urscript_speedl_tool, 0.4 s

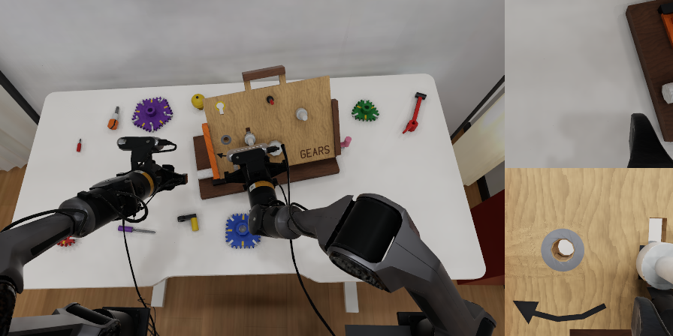R -46 742 379, -17 43 89, 98 -1 19, 16. L -245 705 318, 3 82 57, 100 -1 -4, 30. Camera 873, -5 91 41, 100 6 0

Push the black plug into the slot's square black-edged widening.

speedl(in_tool([0.022, -0.001, 0.005, 0.00, 0.00, 0.00]), a=5) # right
rq_move(255) # right
speedl(in_tool([0.000, 0.000, 0.000, 0.00, 0.00, 0.00]), a=5) # left
rq_move(177) # left
